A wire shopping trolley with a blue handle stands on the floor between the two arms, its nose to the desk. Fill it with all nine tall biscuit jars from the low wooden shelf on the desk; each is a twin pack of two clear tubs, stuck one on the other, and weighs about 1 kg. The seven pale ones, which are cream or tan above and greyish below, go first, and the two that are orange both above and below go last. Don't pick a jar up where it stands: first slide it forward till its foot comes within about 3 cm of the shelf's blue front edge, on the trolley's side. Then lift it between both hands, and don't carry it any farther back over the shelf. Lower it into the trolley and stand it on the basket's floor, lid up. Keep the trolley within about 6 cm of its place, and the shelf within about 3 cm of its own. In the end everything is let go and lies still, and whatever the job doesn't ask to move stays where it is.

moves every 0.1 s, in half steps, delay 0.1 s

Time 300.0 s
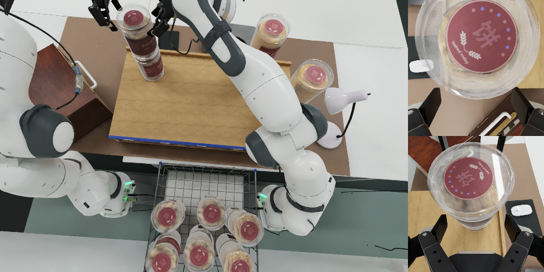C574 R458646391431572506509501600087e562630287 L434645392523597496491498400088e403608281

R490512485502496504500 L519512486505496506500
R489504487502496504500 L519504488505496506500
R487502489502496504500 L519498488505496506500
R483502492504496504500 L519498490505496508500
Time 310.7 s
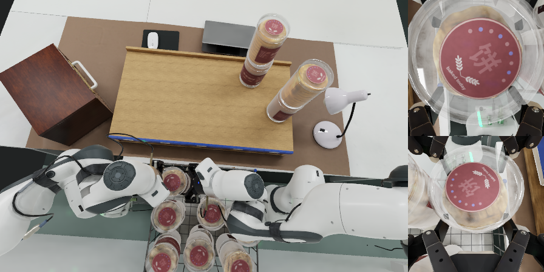C574 R486706258437577505508500600082e623605238 L469706259513599501495501400081e346638218

R493484493499496510490 L537480490494506483490
R497490492499498508490e503500510 L533486490492506485490
R499494492499498506490e503500508 L529490491493506487490
R503500492 L525494491493506487490
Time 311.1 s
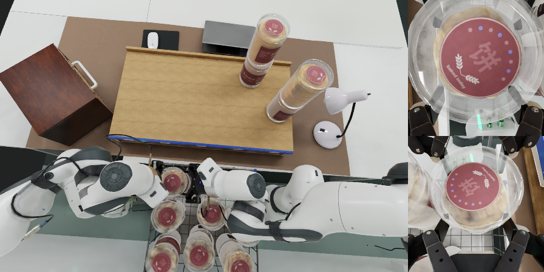C574 R487706258435576505508501600082e623605239 L469706259516599501496502400080e345640217

R501500490 L523496490493506489490e510510479
R501500490 L521496490493506491490e510508479
R501500490 L521496490493506491490
R501500492 L521496490493506493490
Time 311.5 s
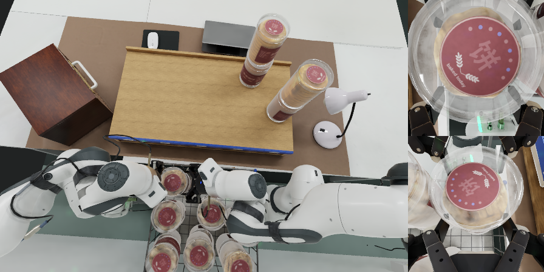C574 R487706258434575505508501600082e623605239 L469706259518598501496502400080e344641216

R501500492 L521496492493506493490
R501500492 L523496491493506495490
R501500492 L523496491493506495490
R501500492 L523496491493506495490
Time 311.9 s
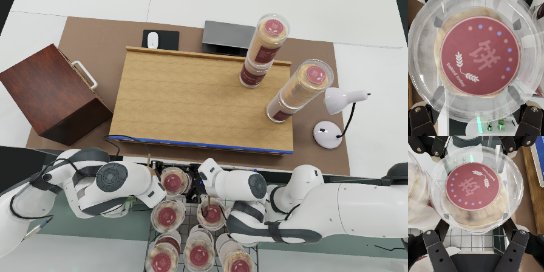C574 R487706258434575505508501600082e623605239 L469706259518598501496502400079e344642216

R501500492 L523496491493506495490
R501500492 L523496491493506495490
R501500492 L523496491493506495490
R501500492 L523496491493506495490
R501500492 L523496491493506495490
R501500492 L523496491493506495490
R510500495500498502514 L502496496493506495514
R516500496500498502506 L480496500493506495508
R528490495500498502506 L470486501493506495509
R540486494 L464474498491506495500
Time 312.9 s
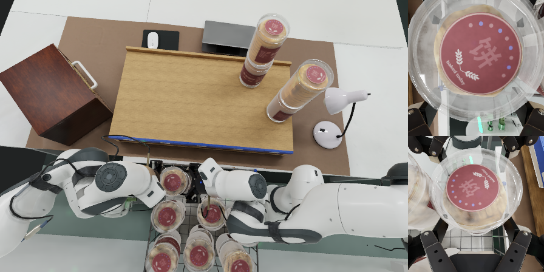C574 R486705258433574505508500600086e624605239 L468707259519598502497502400087e343644215

R549464491 L469444493493508495500
R555440492 L475420495496508496500
R557416490 L485400496498510498500e515512470
R555400488 L495384492498510500500e531488471
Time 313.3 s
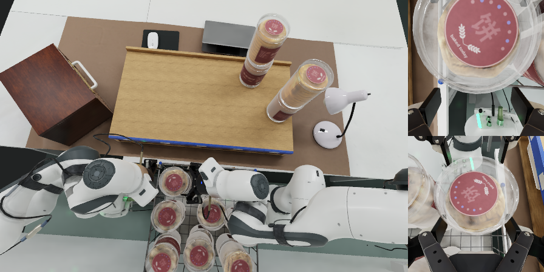C574 R487701258434575505507500600087e629607235 L464703259521598500497501400087e339651214

R575426470499504492500e640590401 L522404482498512500500
R596462454500508484500e635604393 L545430473498514498500
R604494457502512480500 L553458468496514500500
R610512460502514478500 L570478456494518503500
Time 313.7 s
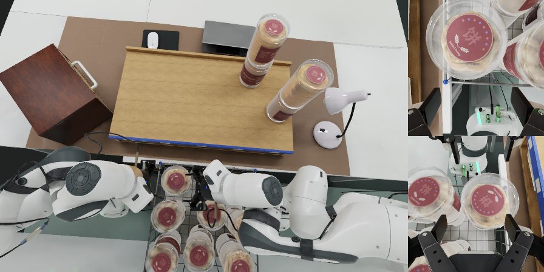C574 R492688251436577503507502600087e643615224 L466692257525597502494504400087e340652213

R615520466502516478500 L585486447490520501500
R612524472502516478500 L586488443488520501500
R614524474504518477500 L590490438488520501500
R616526476504520477500 L594490434486522499500
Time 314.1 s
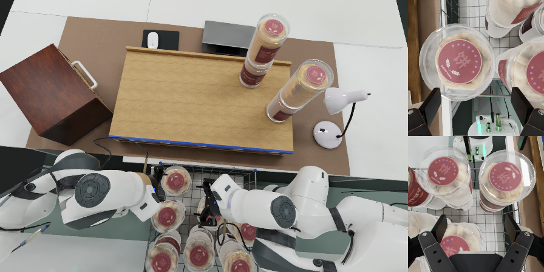C574 R502687241445583503510503599087e654626215 L474691252528596503490506401087e343646213

R612524478504520479500e583614465 L592490436486522499500
R610520476504520479500e578612474 L594492434486522499500
R606516477502518480500 L592492434486522499500
R598514479502518482500 L588492436486520499500
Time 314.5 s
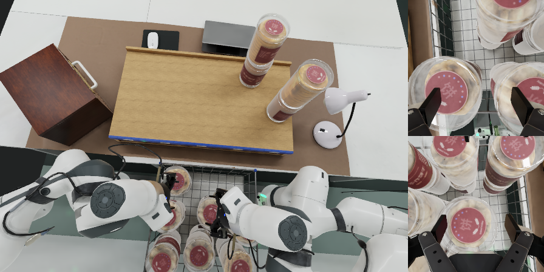C574 R514689233455589506516502599087e661636211 L485691246530595502485506401087e348639214

R581514489503516488500 L575492446486518501500
R574516496503514490500 L565492453484516502500
R567518503503514490500 L560490459484516502500
R563518505503512490500e536560498 L556490464486514501500
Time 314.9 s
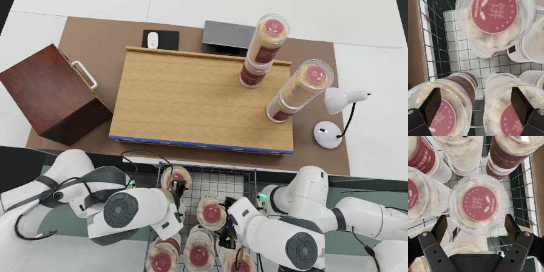C574 R521689227461592506520502598087e666642210 L492692240532595500480506402087e353632216

R557516510503512492500e532558497 L553490468486514501500
R554514512503512494500 L551490470486512501500
R552512515504512496500 L547490473486512501500
R550512515502512496500 L548490475486512501500
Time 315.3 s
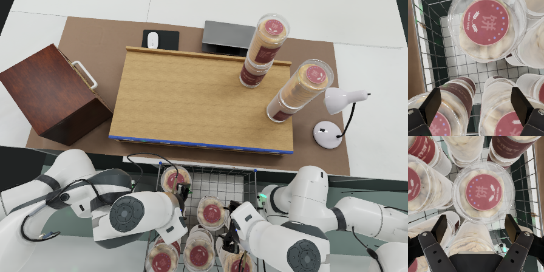C574 R525690224466594507522501598087e667644210 L495692237532595499478506403087e356630217

R550514513502512496500 L548490477486512501500
R548514513502512496500 L546490479486510501500
R542514516502510498500 L540488482486510503500
R538514518502510498500 L537488486486508503500
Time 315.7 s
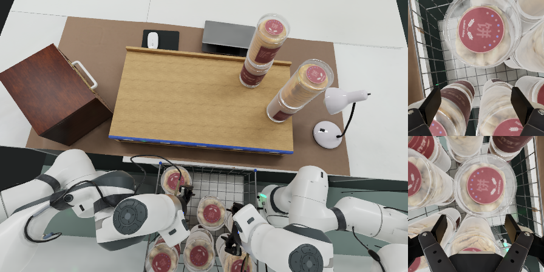C574 R527689223468594507523501597087e667645209 L497692235533594498476506403087e357628218

R537514522502508500500 L535488488486508503500
R535514522502508500500 L533488488486508503500
R535514522502508500500 L533490488486508503500
R535514522502508500500 L527492491488508503500
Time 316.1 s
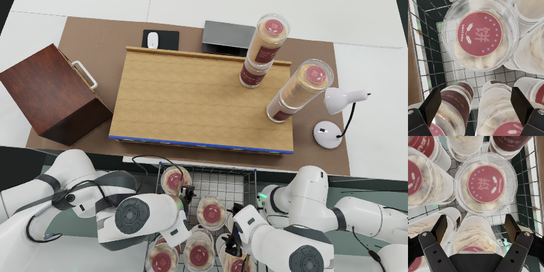C574 R528690222469595507524501597087e668646210 L499692235533594496476504403087e359627218

R529512523502508502500 L519498492492506505500
R520506522504506504500 L507502493494506505500
R514500519505504506500 L499502492
R507494511503500506500 L495502494
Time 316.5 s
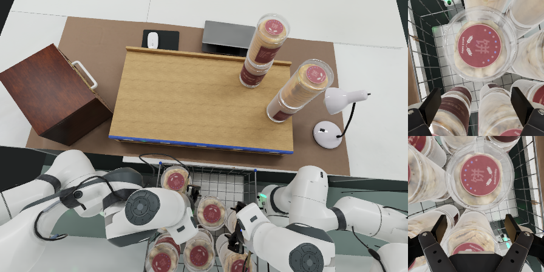C574 R531692224470595508527500596087e669648210 L503691234531595491473500404087e364624218

R503492506 L492500499
R500494502 L492498501
R498496500 L492498501
R496500498 L494498501
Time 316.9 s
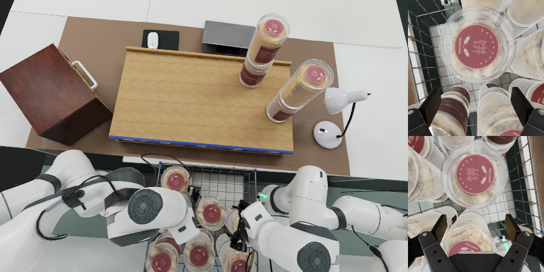C574 R533691225468594509527500596087e672652210 L503691233530595490472499404087e365623218

R496500498 L494498501
R496500498 L494498501
R496500498 L494498501
R496500498 L494498501
R496500498 L494498503
R496500498 L494500503
R496500498 L494502505
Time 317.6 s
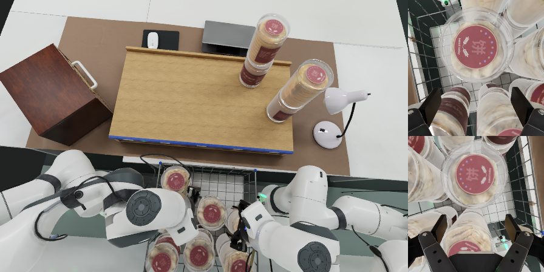C574 R533691225467594509527500596087e672652211 L503691233531595491472500404087e364623218

R496500498 L496502502
R496500498
R496500498
R496498498
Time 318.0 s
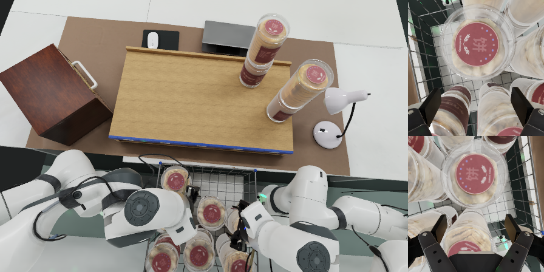C574 R533692225468594509527500596087e672652211 L502691234531595491472500404087e363624218

R496496498
R496496500
R496496500
R498498502
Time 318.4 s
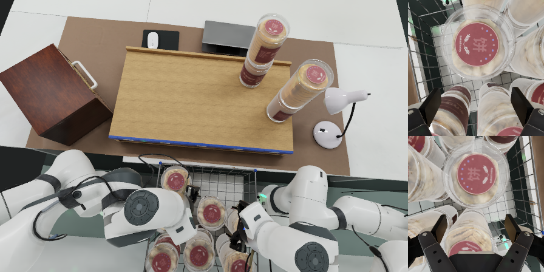C574 R532691225469595509527500596087e671651211 L502691234532594491472500404087e363624218

hold
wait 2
R500518500 L500520500
R498534500 L498538500
R494562501 L502564500
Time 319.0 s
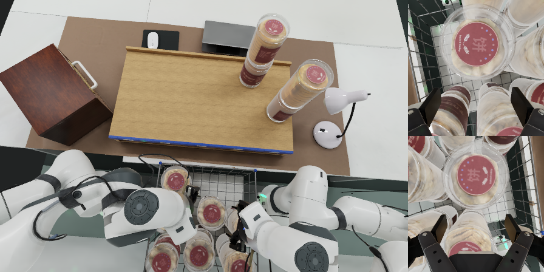C574 R532691225469595509527500596087e671650210 L501692234531595491472499404087e363624218

R494582501 L510576499
R495576494 L514568501
R489568493 L526560497
R483556490492500503500 L533548492
